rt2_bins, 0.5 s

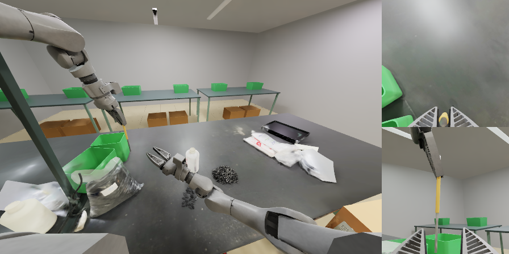R 368 246 263, 46 85 25, 88 -47 -2, 43. L 449 411 405, 27 -11 -96, -35 -94 1, 12. Base. Camera -107 28 693, 87 0 -49, 0 -100 1

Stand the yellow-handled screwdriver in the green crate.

0 127 127 128 128 128 128 162 134 182 151 149 128 194 255 128 128 128
